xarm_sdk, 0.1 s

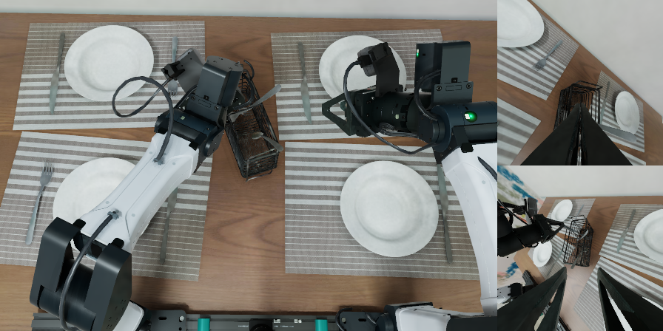R 361 -114 279, 43 61 -66, 44 -78 -44, 42. L 446 98 184, 74 -3 -67, 39 -79 47, 2. Camera 28 50 907, 34 -2 -94, 1 -100 2
right.set_servo_cartesian([361.1, -113.5, 279.4, -146.3, -37.2, 7.3])
right.set_gripper_position(392)
left.set_servo_cartesian([445.5, 98.0, 183.5, 144.8, -35.2, 48.7])
left.set_gripper_position(19)

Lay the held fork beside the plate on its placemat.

right.set_servo_cartesian([358.6, -118.0, 274.6, -147.1, -39.9, 8.8])
right.set_gripper_position(423)
left.set_servo_cartesian([442.5, 103.3, 215.5, 144.3, -35.3, 49.0])
left.set_gripper_position(0)
